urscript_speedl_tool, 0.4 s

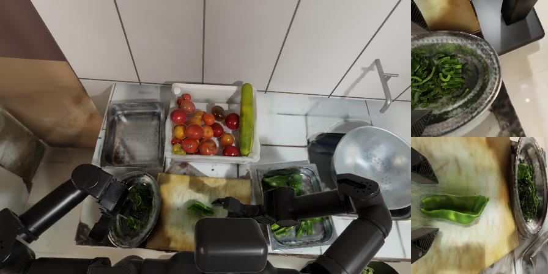R 46 1155 262, -70 69 18, 24 -1 97, 65. L -274 1070 231, 0 100 0, -91 0 40, 103. Camera 1186, 1 88 48, 100 -2 0

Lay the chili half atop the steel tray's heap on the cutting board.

speedl(in_tool([0.020, 0.002, -0.020, 0.00, 0.00, 0.00]), a=5) # right
rq_move(67) # right
speedl(in_tool([0.000, 0.000, 0.000, 0.00, 0.00, 0.00]), a=5) # left
rq_move(0) # left
